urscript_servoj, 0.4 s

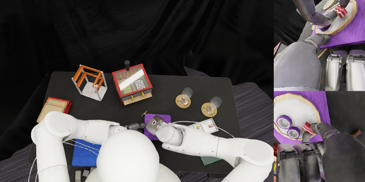R joints 87 -50 -19 119 -111 26 -27, 372 -90 103, 9 -17 -98, -87 -50 0, 10, tips -44 -89 194, -43 -105 193, -28 -76 99, -8 -78 93, 10 -84 81. L joints 90 -22 -46 94 61 -9 6, 407 -51 77, 25 -97 -7, -7 6 -100, 4, tips -37 93 193, -37 104 193, -19 77 101, 2 79 94, 20 86 84. Camera 63 -15 1165, 46 2 -89, 4 -100 -1
servoj([1.5127, -0.8754, -0.3402, 2.0782, -1.9455, 0.4577, -0.4639]) # right
rq_move(229) # right
set_thumb([-0.044, -0.089, 0.194]) # right
set_index([-0.043, -0.105, 0.193]) # right
set_middle([-0.028, -0.076, 0.099]) # right
set_ring([-0.008, -0.078, 0.093]) # right
set_little([0.010, -0.084, 0.081]) # right
servoj([1.5772, -0.3779, -0.7978, 1.6434, 1.0638, -0.1497, 0.1042]) # left
rq_move(244) # left
set_thumb([-0.037, 0.093, 0.193]) # left
set_index([-0.037, 0.104, 0.193]) # left
set_middle([-0.019, 0.077, 0.101]) # left
set_ring([0.002, 0.079, 0.094]) # left
set_little([0.020, 0.086, 0.084]) # left

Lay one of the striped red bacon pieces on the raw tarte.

rq_move(209) # right
set_thumb([-0.046, -0.086, 0.196]) # right
set_index([-0.043, -0.106, 0.194]) # right
rq_move(255) # left
set_thumb([-0.038, 0.092, 0.193]) # left
set_index([-0.037, 0.105, 0.193]) # left
